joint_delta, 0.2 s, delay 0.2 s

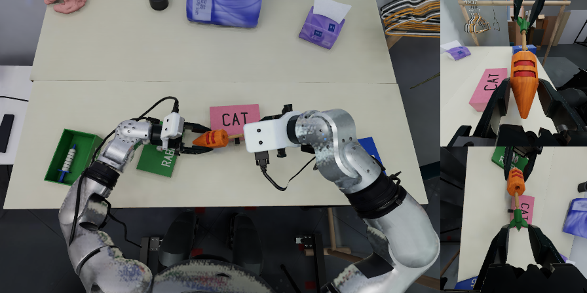R joints -101 -56 72 3 28 25 71, 331 -37 213, 20 40 -89, 88 33 34, 30. L joints -41 55 -38 20 -54 -4 -69, 314 77 137, 14 -97 -19, -99 -15 3, 40. Camera 146 34 691, 27 2 -96, 19 -98 3

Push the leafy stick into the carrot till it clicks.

R500501496494498505492470 L500500500500500500500460
